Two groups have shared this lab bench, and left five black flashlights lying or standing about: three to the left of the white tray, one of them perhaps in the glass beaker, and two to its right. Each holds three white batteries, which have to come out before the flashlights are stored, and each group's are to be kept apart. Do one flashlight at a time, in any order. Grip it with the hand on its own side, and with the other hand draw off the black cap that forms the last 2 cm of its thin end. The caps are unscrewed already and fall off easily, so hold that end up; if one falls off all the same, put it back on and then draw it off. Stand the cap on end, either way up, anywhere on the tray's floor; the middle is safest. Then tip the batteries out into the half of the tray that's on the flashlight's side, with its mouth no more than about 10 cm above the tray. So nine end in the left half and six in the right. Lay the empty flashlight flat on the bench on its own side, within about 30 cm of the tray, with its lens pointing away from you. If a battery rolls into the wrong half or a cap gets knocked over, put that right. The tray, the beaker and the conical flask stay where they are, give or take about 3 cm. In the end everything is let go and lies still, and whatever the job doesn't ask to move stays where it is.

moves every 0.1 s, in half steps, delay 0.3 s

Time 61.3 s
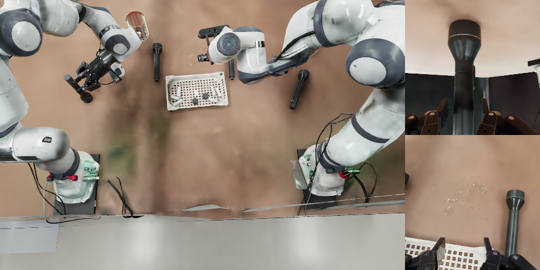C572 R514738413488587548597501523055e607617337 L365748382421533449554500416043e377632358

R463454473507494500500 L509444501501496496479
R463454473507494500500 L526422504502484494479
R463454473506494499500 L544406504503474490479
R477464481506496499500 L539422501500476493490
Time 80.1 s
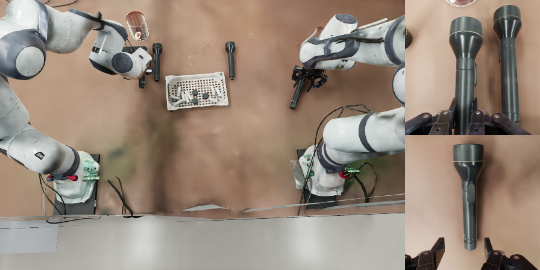C572 R615755384493598482593500462057e628606311 L431769413495590544600503505021e389619339

L509508494495502494490
R498496499 L509506491495502494525
L507506490495500494525
L503482492496500495525
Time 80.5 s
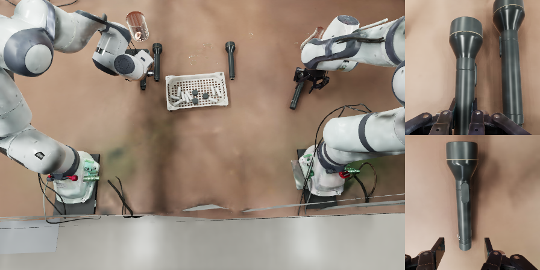C572 R617756382493598482593500463057e628606311 L432773413495590543600503505021e391622342

L500458493498500496516
L498456496497500498508
L495442494
L491438486
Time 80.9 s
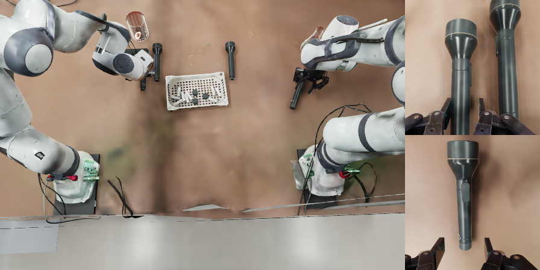C572 R617756382493598482593499463057e627606311 L433773413498591542600501504043e391621342

L488438479
L488442476
L486450475
L483460476
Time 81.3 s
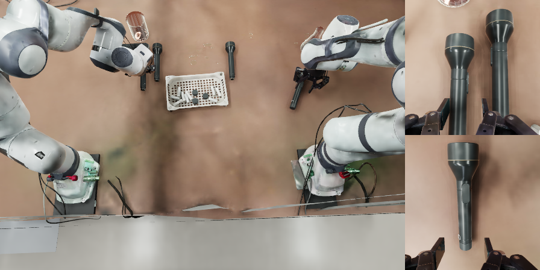C572 R617756383493598482593500463057e627606310 L435767415499591542600499505047e389619340

L480466476
L480470476498500506500
L482472477498500506500
L481472479498500506500
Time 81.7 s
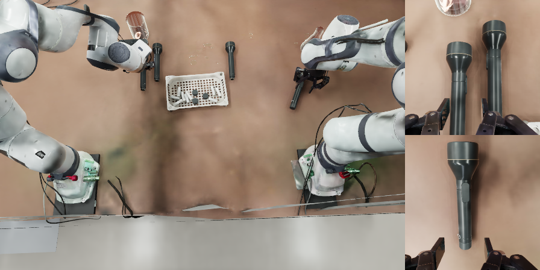C572 R617755382493598482593499463057e627606310 L435761415500591542600498504047e386616335

L481478479498500506500
L478484479500500507500
L478488479499500509500
L478492479499500509500
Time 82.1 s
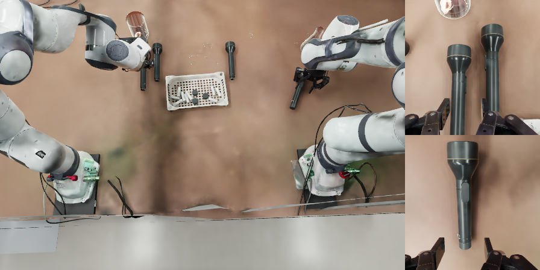C572 R617756382493598482593499463057e627606310 L436758414501591542600497504047e385615333

L480492480497500508500
L481492482498500506500
L483492483
L488492489
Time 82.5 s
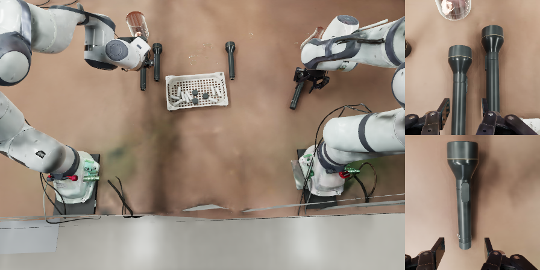C572 R617756382493598482593499463057e627606310 L435757414500591542600498504047e384614332

L493494493
hold
hold
L503504502
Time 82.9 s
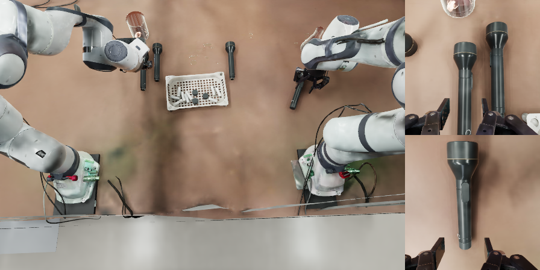C572 R617756382493598482593499463057e627606310 L433756412498591541600500504047e383613330

L502504504
L502504504
L502504504
L503504502
L503504502
L505504503
L505504503
L505504503
L505504503
L505504503
L505504503
L503502502
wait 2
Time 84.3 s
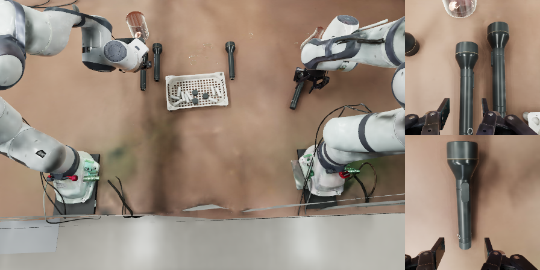C572 R617756382493598482593499463057e627606310 L433756412498591541600500504047e383613329

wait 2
R500522510 L518488496503504500508
R503542520 L535478493507508500508
R506564529 L550466489510510500505
R508582537 L558458488514512500500
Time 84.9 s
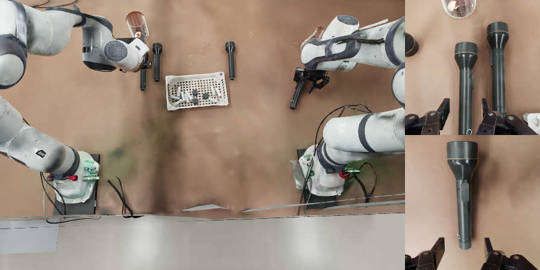C572 R617756382493598482593499463057e628607311 L433756412498591541600500504049e383613329

R510592541 L558452485516512502500
R510594544 L555450485518510503500
R508582540 L553448484518508503500
R506572536 L550448485519506501500
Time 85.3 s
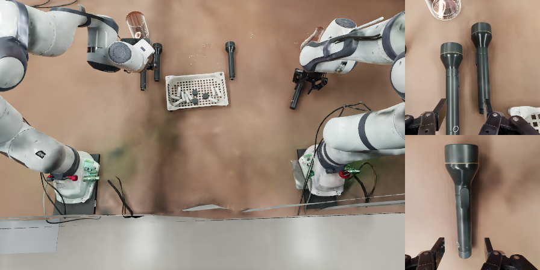C572 R618761384494598483593499463057e628607318 L441753410502590543600499498055e384613328

R503550530 L550450485517506500500
R501534523 L550450485517506500500
R500522517 L550452485516506502500
R501514513 L551452487517506500500
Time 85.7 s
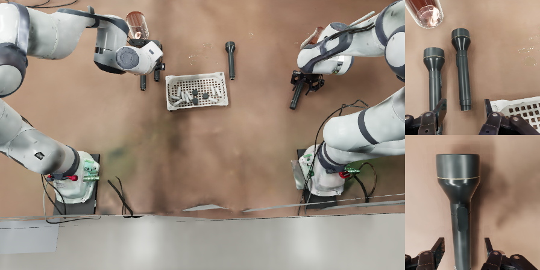C572 R619770388493598481593499463057e630610331 L451748408505588548600499492055e386612326

R502512511503500500460 L552454486517506500500
R502512511503500500460 L552454486517506500500
R501512508502500501460 L552456486517506500500
R499510504500500500460 L554456487517506500500
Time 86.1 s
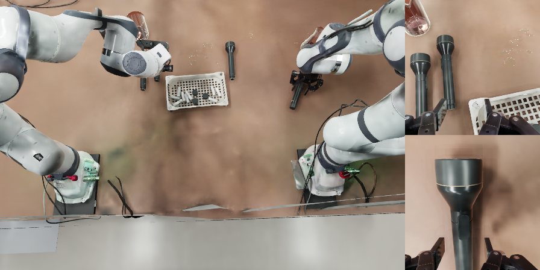C572 R619772389493598481593499462055e631611335 L461744405508585552599499487055e387611323

R498508503500500500468 L554456487517506500500
R497504500500500500478 L555458488516506499500
R494478501488500506479 L557458489517506497500
R490454500475500511479 L557460489517506497500
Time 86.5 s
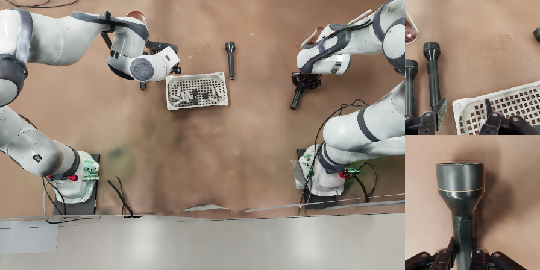C572 R619773390493598482593500462022e631612336 L470739402511582556598499482055e388611321

R477428505464500516479 L559464490516506499500
R462408515459500520490 L559468490516506499500
R462424515470500518490 L541478498511502498500
R448430517474500519490 L544482497511502498500
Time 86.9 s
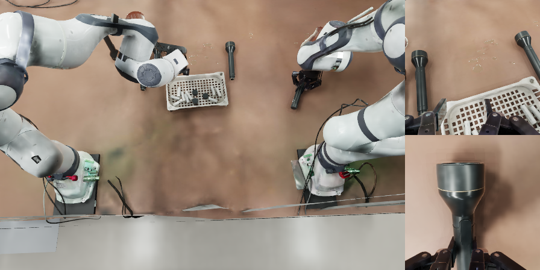C572 R619771389492597475592498462022e632612336 L480734399514579560597499477055e390611320

R436434513474502519490 L548482498511504498500
R419436513472502519490 L558480498514506498500
R409436521474502519490 L566478493514506498500
R401440528477504515490 L569478493514506498500
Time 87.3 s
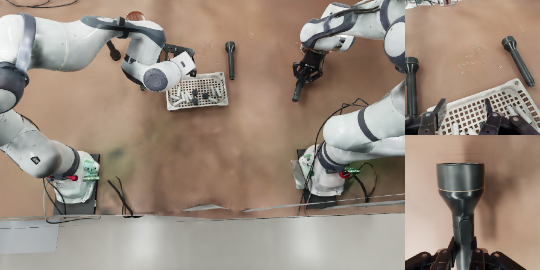C572 R616762392487591462592497461022e632612337 L487731396517576562597500474055e391611319

R397444527478504514490 L571478494512506497500
R393448526479504512490 L571478497513506495500
R391450525479506512490 L572480500513506495500
R391452525482506512490 L572480500515506496500
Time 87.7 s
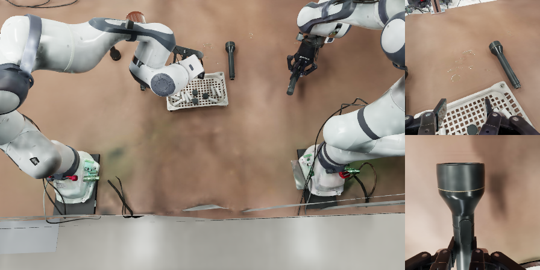C572 R607755396481586452592498461022e632614341 L496727394521574565595500469055e394612320

R393452526482506512490 L574482499515506496500
R393452526482504512490 L576482500513506495500
R393452526482504512490 L578484502513506495500
R390454527482504512490 L577484506513506495500
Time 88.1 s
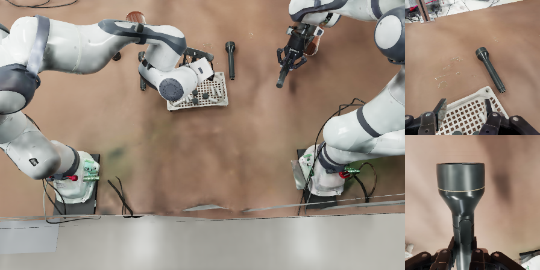C572 R594751401477582447591499459022e631617347 L507724392525570567594500465055e397614321

R390456527480504510490 L577486506513506495500
R388458526479504512490 L576488508513504495500
R388460526479504512490 L575490509512504494500
R391464525482504512490 L571492511512504494500
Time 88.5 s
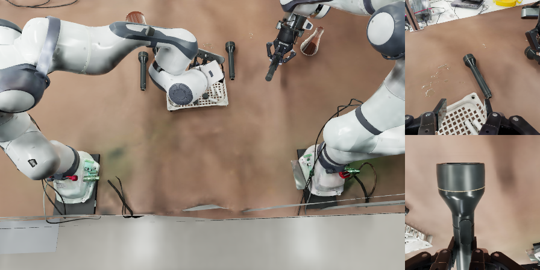C572 R582747406474578443590499457022e630621354 L517722391529567568592500460055e402617323

R396466524482504512490 L566494515512504494500
R419468513484502508490 L548494515511502495500
R427470509484502508490 L543496516509502494500
R433470508486502509490 L538494515509502494500
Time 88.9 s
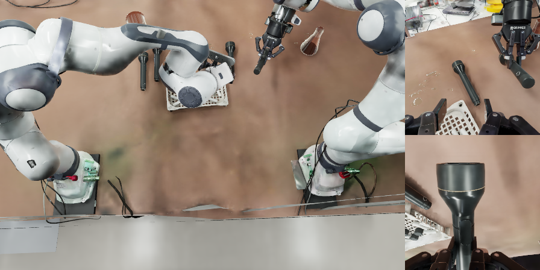C572 R569745411470573439590499455022e628627361 L527721390533564570590500457055e406620326

R438468504487502508490 L534494514508502496500
R440468501487500508490 L532494513508502496500
R442468498488500506490 L529494514508502496500
R446470496490500507490 L526494511510500497500
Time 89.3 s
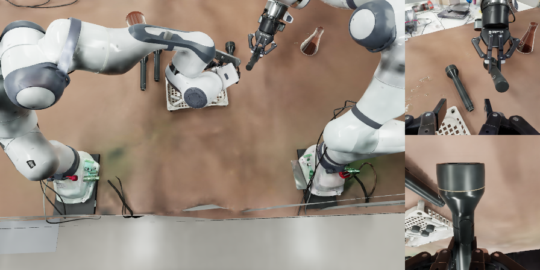C572 R562745414468570436589499454022e626632366 L532721391535562570589500455055e410622328

R449470495490500507490 L523494512508500496500
R453470493491500506490 L522494511508500496500
R453470493491500506490 L522494511508500496500
R453468493491500506490 L521494512508500496500
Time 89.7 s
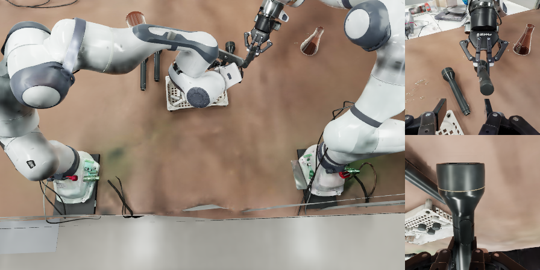C572 R557745416467568435589499454022e625635368 L535722392536561571589500454055e411624329

R458468490491500506490 L518494513507500497500
R464468489491500506490 L515494510507500497500
R469468485491498506490 L510492510507498497500
R472468485492498504490 L509492509507500497500
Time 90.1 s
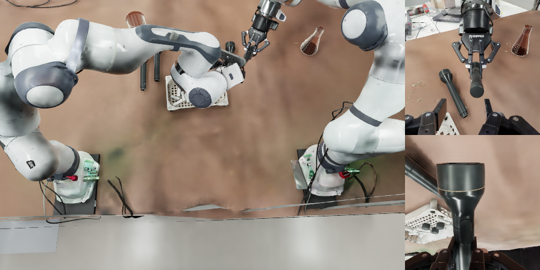C572 R555745417466567435588499453022e624637370 L537722393537560571588500453055e412625330

R472468485494498505490 L507490507507500497500
R472468485494498505490 L507490507507500497500
R476472485495498504490 L505492506507498497500
R487482491 L502496504
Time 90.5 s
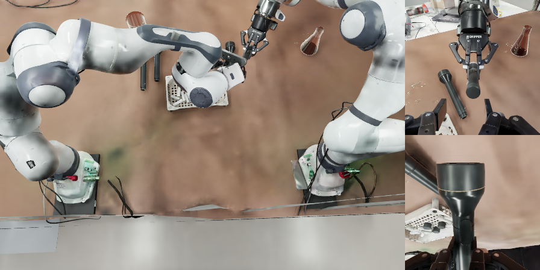C572 R554745418465566434588499453022e624638371 L538722393538560571588500453055e413626330

R496490495
R506498499
R507500500
R507500500
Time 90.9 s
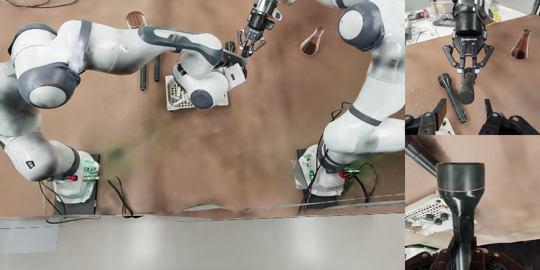C572 R550741416465564432589500454022e623638371 L539721394538557573588500453055e414626330

R504498498
hold
R500498497
R500498497
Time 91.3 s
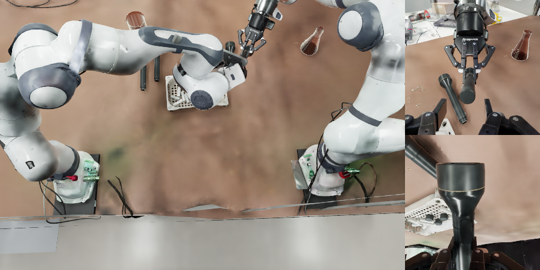C572 R550741416464564432588499453022e622638371 L539721394538557573589500454055e414626330

hold
hold
R502500497
R502502497
R502502497
R502502497
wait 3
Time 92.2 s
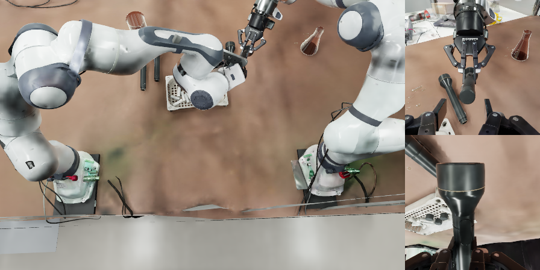C572 R550741416465564432589500454022e622638370 L539721394538557573589500454055e414626330

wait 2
L509514511
L517526527497500500500
L526538539
L531546549
L531544547
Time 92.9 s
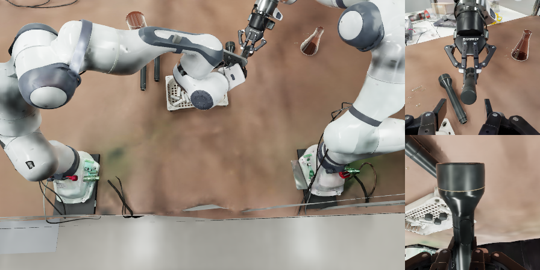C572 R551741415465564432589500454022e622638370 L539722395538557573589500454055e415627330

L530538541
L525524527
L519512518
L513502512
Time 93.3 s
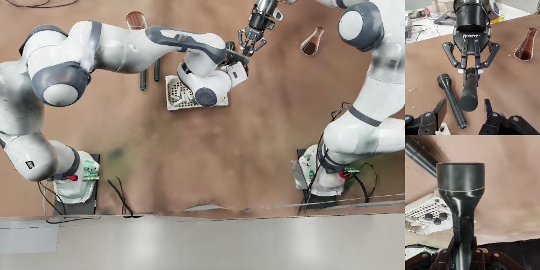C572 R551741415465564432589500454022e622638370 L541727400537557573589500455055e417631333

L510498510
L506500509
L503502507
L500504503499502502460
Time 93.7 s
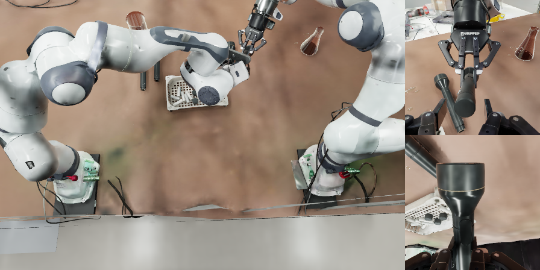C572 R551741415465564432589500454022e622638370 L544729402537557573589500455055e419634335

L500504500499500502460
L499500494499500502460
L495496489499500502460
L487482473500500500468
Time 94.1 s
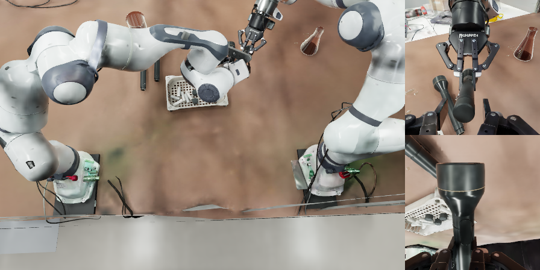C572 R550741416465564432589500454022e622638370 L544729403538558572589500454047e419634336

L478468459500498500473
L463468452489492505473
L450470447479484509473
R499502509505494496490 L435484453470478515490
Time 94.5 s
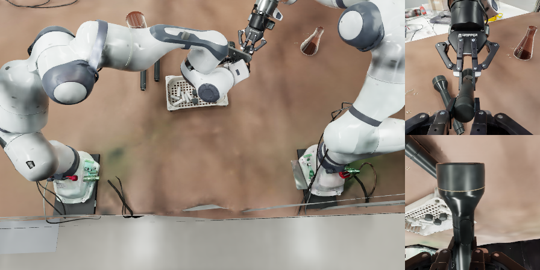C572 R551741415465564432589500454022e622638370 L544729403538558572588500453028e419634336

R498504516512486494490 L421502463464474519490
R499510519517478490490 L409522479460470521490
R500516524523470489490 L406536487459470522490
R499520526524466488490 L407544490459470520490
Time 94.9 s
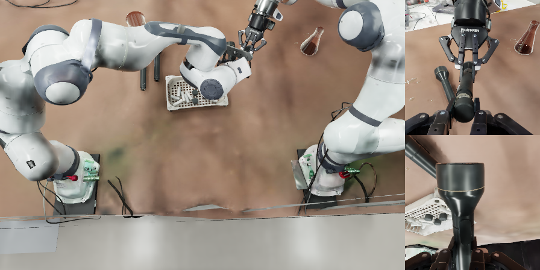C572 R551741416465564432589500454022e622637370 L542727397533566567591498458028e417632335

R500522527525464489490 L411548487457470518490
R501526530525464489490 L413556484456472517490
R504528532524464490490 L418562483454472516490
R505530533526464491490 L423568484453472513490
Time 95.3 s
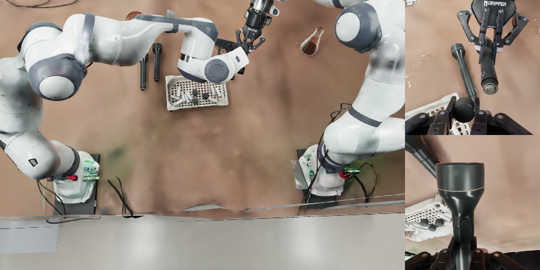C572 R550742418475572435594501465022e620637369 L532731398518581556596498472028e414631337

R506530536526464491490 L426572484453472513490
R506530536525464493490 L433574484453472511490
R504528535525466493490 L438572483454474509490
R505524531519474494490 L458552480465482507490
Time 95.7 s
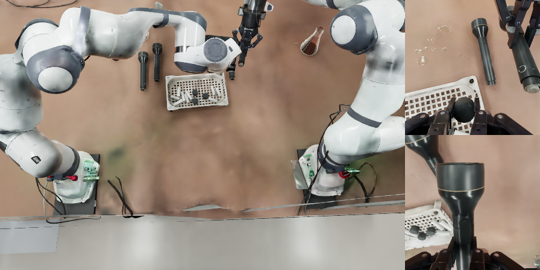C572 R550744421487580442598502480022e616637369 L521740399508592538599498486028e412632341

R506522526516476494490 L465546480468484507490
R509518526516478494490 L471540475471486506490
R510518524516478494490 L473536473474488506490
R509516521513480495490 L474530474477490505490
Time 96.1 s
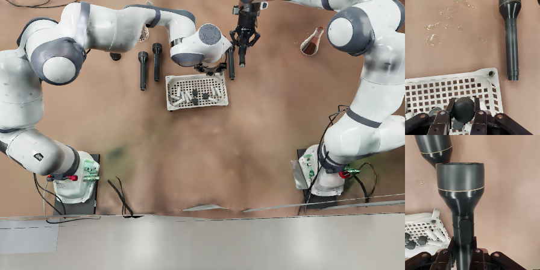C572 R549747424495586449600502493022e614637368 L513750400503598521600498498028e410636348

R508514516511482495490 L477526474479492505490
R511512513511484495490 L480522473481494506490
R511512513509486494490 L483518473484494506490
R512512511509488494490 L484516474484494506490
